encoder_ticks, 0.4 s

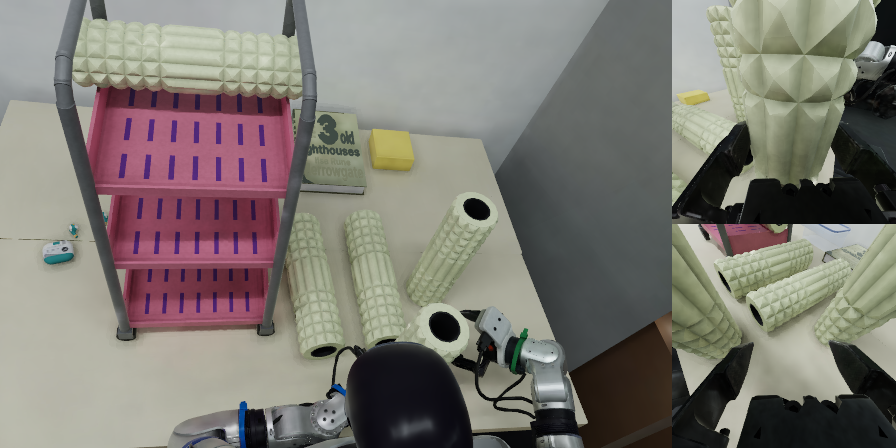R joints 3 -57 -19 -2 25 15 65, 269 -251 102, 56 61 -56, 78 -61 11, 81. L joints -39 26 -74 -27 -36 7 28, 198 -134 147, 48 -88 -1, -88 -48 0, 74. Camera -116 196 989, 57 -23 -79, -13 -97 19
2080,1401,1828,2022,2334,2216,2791,81,1605,2348,1202,1743,1638,2126,2363,74

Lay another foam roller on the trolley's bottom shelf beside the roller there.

2078,1414,1812,2019,2346,2223,2775,81,1589,2354,1216,1727,1620,2136,2353,34
